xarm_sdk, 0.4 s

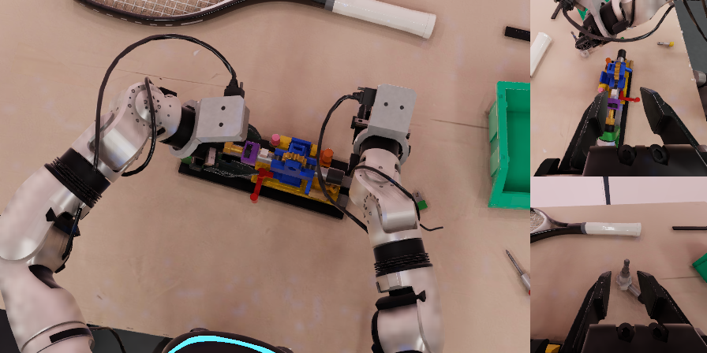R 468 -107 62, 86 -1 -50, 0 -100 0, 37. L 334 53 134, 8 -78 -62, -99 -11 2, 44. Camera 81 -19 936, 27 6 -96, 22 -98 0
right.set_servo_cartesian([467.7, -107.3, 61.6, 179.5, -59.8, 0.2])
right.set_gripper_position(380)
left.set_servo_cartesian([334.2, 52.7, 133.6, 178.5, -51.7, -82.2])
left.set_gripper_position(456)

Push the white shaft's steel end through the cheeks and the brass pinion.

right.set_servo_cartesian([475.6, -109.7, 46.8, 178.7, -59.7, 0.8])
right.set_gripper_position(389)
left.set_servo_cartesian([334.2, 52.7, 133.6, 178.5, -51.6, -82.3])
left.set_gripper_position(458)
